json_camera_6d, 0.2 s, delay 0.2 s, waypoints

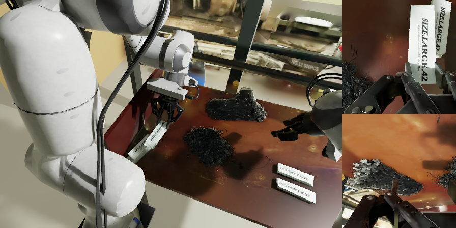R 386 53 755, -36 19 91, -77 49 -41, 73. L -31 41 832, -22 91 35, -89 -33 31, 36. Camera 731, -1 -66 -75
{"right": {"position": [0.386, 0.053, 0.755], "rotation": [0.523, 0.852, 0.031, -0.772, 0.488, -0.408], "gripper": 0.073}, "left": {"position": [-0.031, 0.041, 0.832], "rotation": [-0.392, 0.243, -0.887, -0.894, -0.329, 0.305], "gripper": 0.036}}

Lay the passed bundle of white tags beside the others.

{"right": {"position": [0.362, 0.036, 0.774], "rotation": [0.467, 0.884, -0.039, -0.829, 0.422, -0.366], "gripper": 0.072}, "left": {"position": [0.026, 0.022, 0.842], "rotation": [-0.226, 0.256, -0.940, -0.964, -0.196, 0.179], "gripper": 0.000}}
